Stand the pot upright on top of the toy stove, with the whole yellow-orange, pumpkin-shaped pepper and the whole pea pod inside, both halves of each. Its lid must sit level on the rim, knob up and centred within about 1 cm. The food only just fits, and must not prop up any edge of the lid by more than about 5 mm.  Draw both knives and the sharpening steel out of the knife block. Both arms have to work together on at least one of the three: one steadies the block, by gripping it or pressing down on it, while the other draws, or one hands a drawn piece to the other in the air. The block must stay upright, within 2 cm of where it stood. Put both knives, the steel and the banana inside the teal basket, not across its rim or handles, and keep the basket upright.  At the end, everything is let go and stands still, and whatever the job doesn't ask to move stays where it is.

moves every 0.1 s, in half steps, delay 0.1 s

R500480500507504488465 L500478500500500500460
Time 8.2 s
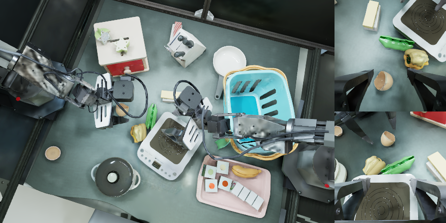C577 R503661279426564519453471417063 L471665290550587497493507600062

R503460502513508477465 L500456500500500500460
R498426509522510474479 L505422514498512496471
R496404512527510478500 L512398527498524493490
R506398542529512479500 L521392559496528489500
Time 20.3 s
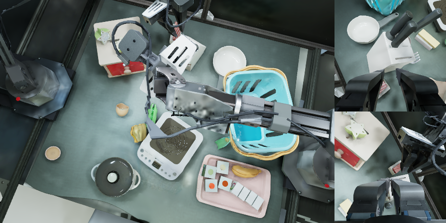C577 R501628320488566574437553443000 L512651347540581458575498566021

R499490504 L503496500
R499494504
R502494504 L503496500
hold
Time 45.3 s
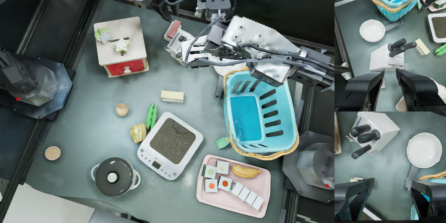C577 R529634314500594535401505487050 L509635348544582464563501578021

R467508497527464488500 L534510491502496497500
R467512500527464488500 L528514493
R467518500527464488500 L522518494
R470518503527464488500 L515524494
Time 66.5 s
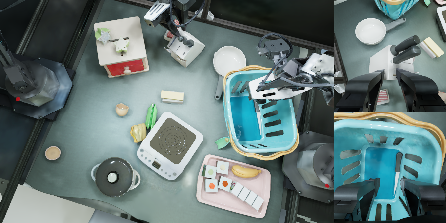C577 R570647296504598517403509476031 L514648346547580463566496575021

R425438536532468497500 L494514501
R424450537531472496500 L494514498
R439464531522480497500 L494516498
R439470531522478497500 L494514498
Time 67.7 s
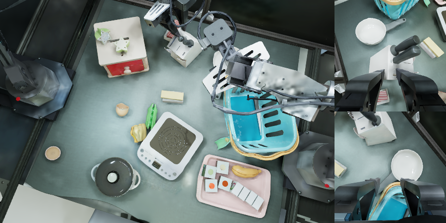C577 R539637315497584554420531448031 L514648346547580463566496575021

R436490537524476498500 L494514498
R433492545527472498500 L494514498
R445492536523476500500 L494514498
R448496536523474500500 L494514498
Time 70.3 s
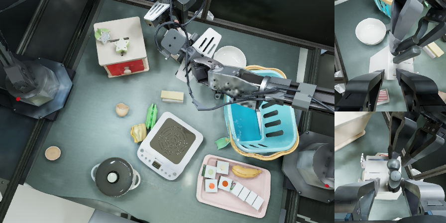C577 R518647338476561576445556438031 L514648346547580463566496575021

R499492502 L494512498
R499492502 L494514498
R500494500 L494514498
R500494500 L494514501
R500494500 L494514501
R500496500 L494514501
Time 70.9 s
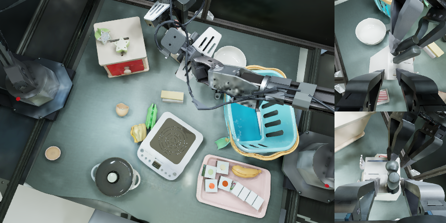C577 R518646339476561576445556438031 L514648346547580463566496575021

R501496498 L494516498
L494516498
L494514501
L494514498
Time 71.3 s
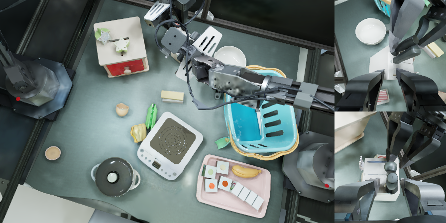C577 R518646339475560576445556438031 L514648346547580463566496575021

L494514498
L496514499
L494514498
R500502500498500499469 L494514498
R500502500498500499469 L494514501
R500502500501498498483 L493514500
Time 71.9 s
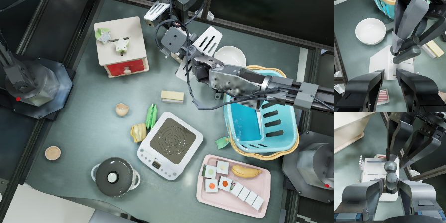C577 R518646339476561576444555438014 L514648346547580463566496575021

R500502500501500498488 L494514501
R500500500501500498488 L494514498
R498502499501498498488 L494514498
L494514501
L493514500
L494514498
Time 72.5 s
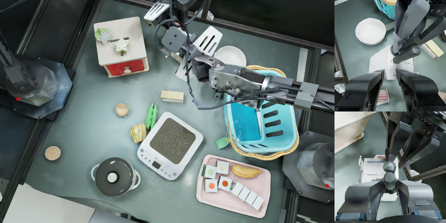C577 R518646339475560576445556438014 L514648346547580463566496575021

L494514498
L494514501
L494514501
L494514498
R500504500 L494516498
L494514498
L494514501
L494516501
R500504500 L494514498
L494514501
R493484492 L493514500
R486466482497500500490 L494514501
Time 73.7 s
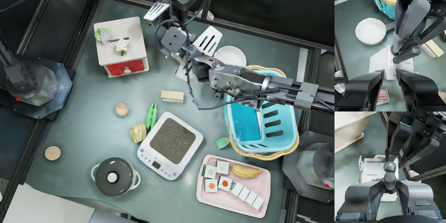C577 R518646338476561576446556438014 L514648346547580463566496575021

R478448476 L494514498
R469432471498502506490 L494514498
R464424468500500507490 L494514498
R467426467500500507490 L493514500
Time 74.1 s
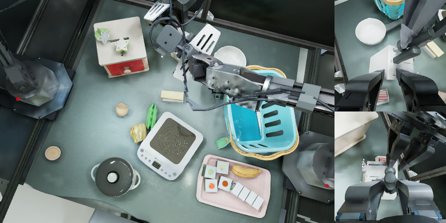C577 R515638335477562575446556437014 L514648346547580463566496575021

R467424467498500509490 L494514498
R466424469498500509490 L494514498
R466424469500500507490 L494514501
R465424466500500507490 L494514498
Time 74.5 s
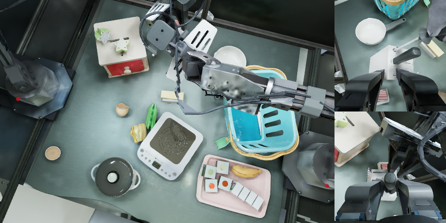C577 R511629331477562575446556437014 L514648346547580463566496575021

R476420456491508508490 L494514498
R488418446483516509490 L496514499
R509430436478520509490 L494514498
R527444432478520509490 L496512499
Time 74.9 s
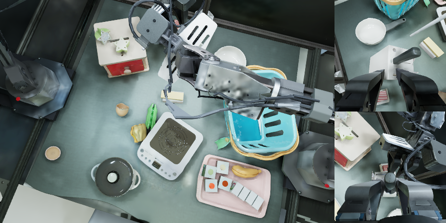C577 R510618323482568572439550438014 L514648346547580463566496575021

R537450432478518509490 L494514501
R549456436480520510490 L494512501
R556470440479520511490 L494514501
R562482442478520509490 L496514499
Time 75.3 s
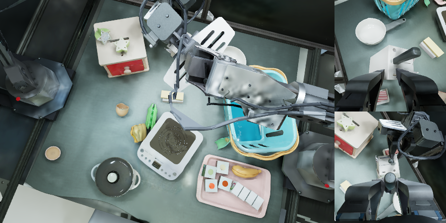C577 R518613313488575565430540441014 L514648346547580463566496575021

R568498447478520506490 L494512498
R567508448478520506490 L494514498
R566512450478520506490 L496514499
R566522453478520506490 L494514501
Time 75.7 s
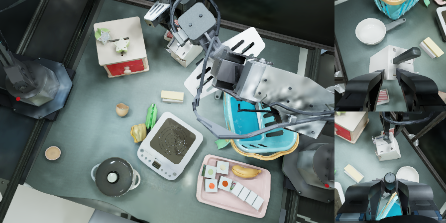C577 R531613304494583556422531446014 L514648346547580463566496575021

R568530457478520503490 L494514498
R568534461478520503490 L494514498
R567540465478522503490 L494514501
R567546468476524505490 L494514501
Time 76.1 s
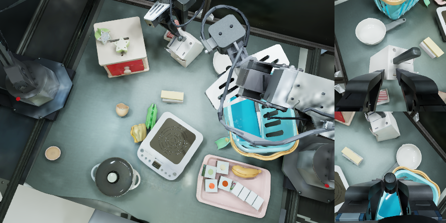C577 R542619297498589545415523452014 L514648346547580463566496575021

R563550470476522505490 L494514498
R557554471476522505490 L494514498
R553560473478522503490 L496514499
R552564472478522503490 L494514501
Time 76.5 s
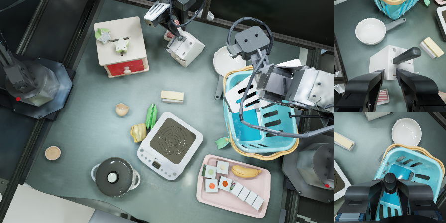C577 R555629290502595532408514463014 L514648346547580463566496575021

R545570477478522503490 L494512498
R540574480478522503490 L494514498
R535578481476524505490 L494514498
R526582482475526503490 L496514499
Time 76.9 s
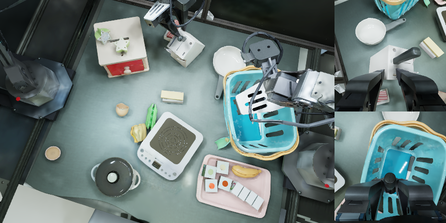C577 R562639287503598521404509472014 L514648346547580463566496575021

R521584486474526505490 L494514501
R513570490478522503490 L494514501
R508570493476522502490 L494514498
R503576492474524501490 L494514498
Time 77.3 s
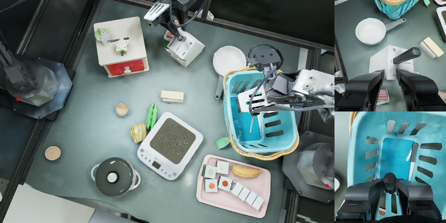C577 R565651285502600508401503485014 L514648346547580463566496575021

R502578497480518500490 L494514498
R501574498488508499490 L494512501
R498548499494504498490 L494514501
R498538509 L494514501
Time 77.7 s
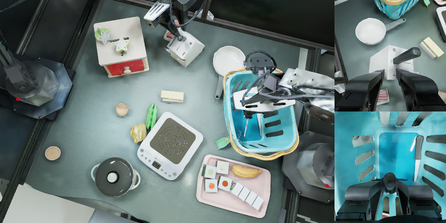C577 R565661285501600502400502492014 L514648346547580463566496575021

R499536517 L495514496
R501536521 L496514499
R500526513 L496514499
R500524510 L494514498
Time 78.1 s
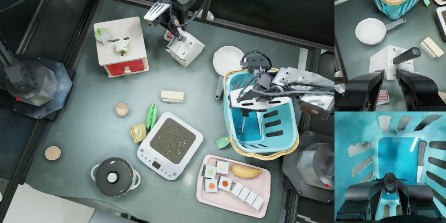C577 R565665288502600501400502493014 L514648346547580463566496575021

R500524510 L494514498
R500524510 L494514501
R501526508 L494514498
R500526507 L496514499
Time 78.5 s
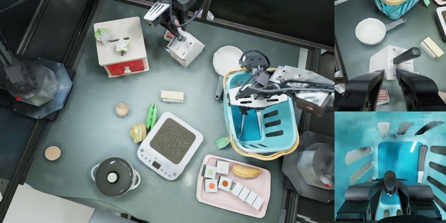C577 R564667290502600501400502493014 L514648346547580463566496575021

R500526507 L494514498
R499520504 L496514499
R500516500 L496514499
R501512498 L494514498
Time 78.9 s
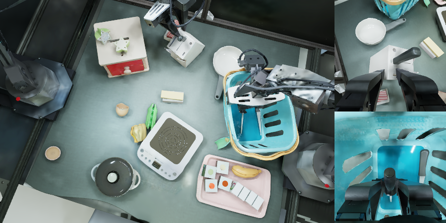C577 R564669291502600501400502493013 L514648346547580463566496575021

R500510497 L494514498
R500510497 L496512499
R500510497 L494514501
R500508497 L496514499
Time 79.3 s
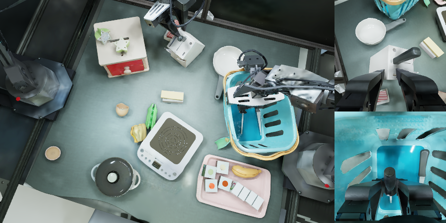C577 R565670291503600500400503493013 L514648346547580463566496575021

R498504499 L496514499
L496514499
L494514498
L494514501
L494514498
L496512499
L496514499
L494514501
L494514501
L496514499
R499500502502498501522 L496514499
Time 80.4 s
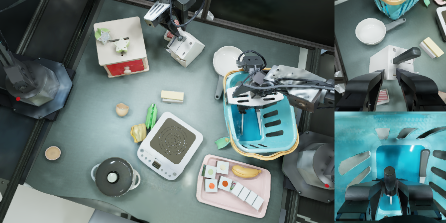C577 R565670291503600500400503493013 L514648346547580463566496575021

R500500500500500500522 L496514499
R501500498500500500517 L493514500
L496512499
L496514499
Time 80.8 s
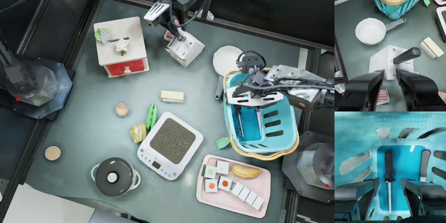C577 R564671291502600500400502493034 L514648346547580463566496575021

L494514498
L494514501
R500470500 L494512498
R502440501 L494514498
R494412505509494502500 L496514499
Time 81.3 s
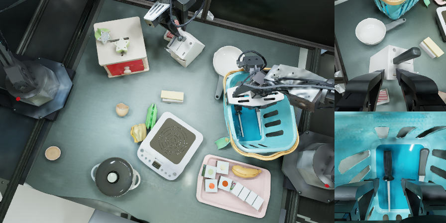C577 R565665291504600499400503492034 L514648346547580463566496575021

R488402509516486502500 L496514499
R474406518524476501500 L494514501
R459412527531470499500 L494514501
R445422536534468498500 L494514501
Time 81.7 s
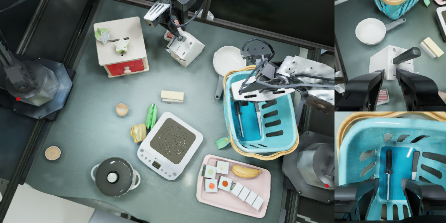C577 R562652294504599511402506482034 L514648346547580463566496575021

R437428540535468497500 L495514496
R433442545534468498500 L496514499
R431454548532468497500 L494514501
R451468535522478497500 L494514501
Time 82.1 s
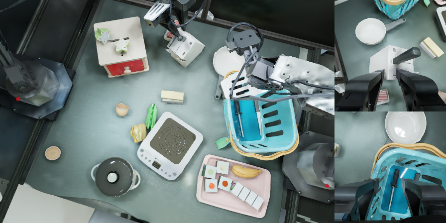C577 R551642303501595532408513464034 L514648346547580463566496575021

R446474537524478498500 L494514501
R439476544527476498500 L496514499
R446480534523480500500 L494514498
R444482538524478498500 L494514501
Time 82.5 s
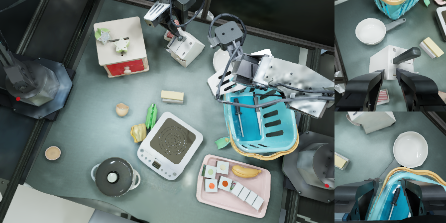C577 R544639308499591542412520456034 L514648346547580463566496575021

R436482544527474498500 L496514499
R445486536523478500500 L496512499
R441488538523478500500 L494512498
R435486546528474499500 L494514501
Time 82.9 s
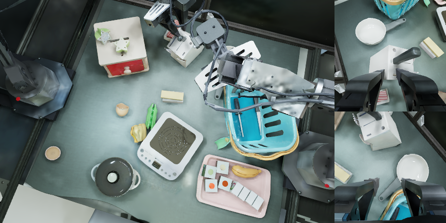C577 R536638316495585553419527449034 L514648346547580463566496575021

R446488537523478500500 L494514501
R444492540526476499500 L496514499
R440496550528474499500 L496514499
R453496535523480500500 L494514498
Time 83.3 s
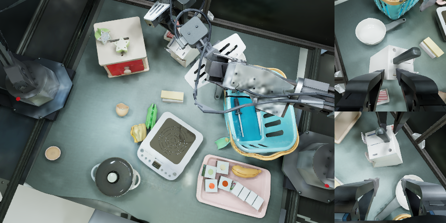C577 R527639324488576564427537442034 L514648346547580463566496575021

R458496536524478501500 L494514501
R457498540528472499500 L494514501
R459508544532470497500 L496514499
R470516543532470497500 L496514499
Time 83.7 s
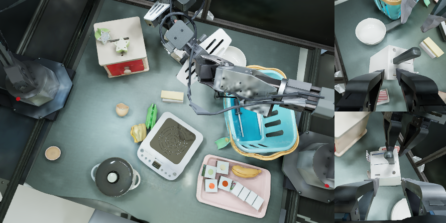C577 R518640331476564573439549438034 L514648346547580463566496575021

R477518543524478498500 L496514499
R485518539516486499500 L494514501
R492518534510494500500 L494514501
R496512522506496499500 L496514499
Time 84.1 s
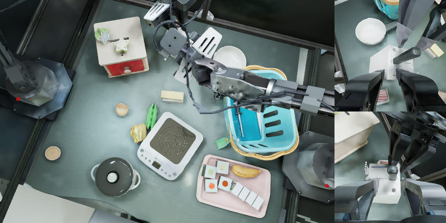C577 R515643337471557576445555437034 L514648346547580463566496575021

R497506518 L494514498
R495506516 L494514498
R497504520 L494514498
R494498521 L494514501
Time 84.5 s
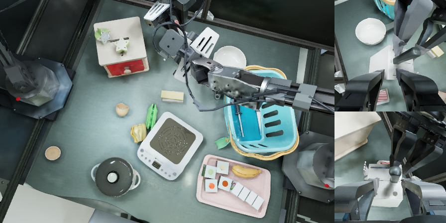C577 R515646339471558576446556437034 L514648346547580463566496575021

R494494521 L496514499
R491496521 L494514501
R492494517 L496514499
R495490514 L494514498
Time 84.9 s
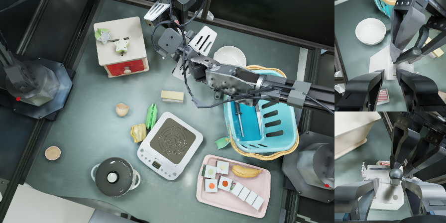C577 R514648341471558576447556437034 L514648346547580463566496575021

R497488508 L494514498
R497486508 L496514499
R500490507 L496514499
R499492504 L494514498
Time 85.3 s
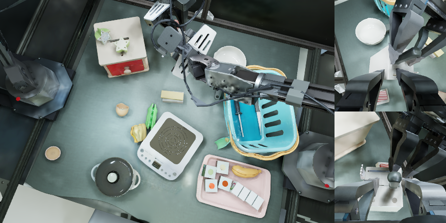C577 R514647342470557577446556437034 L514648346547580463566496575021

R499492502 L494514498
L494514501
L494514498
L494514498
R498496499 L496514499
L494514501
R498496499 L494514498
L496514499
L496514499
L494514498
L494514498
R501500498500500500466 L494514498
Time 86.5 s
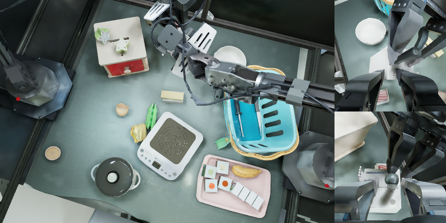C577 R514647342470557577445556438027 L514648346547580463566496575021

R500498500500500500466 L496514499
R500498500500500500480 L496514499
R501500498500500500487 L494514501
R500500497500500500487 L496514499
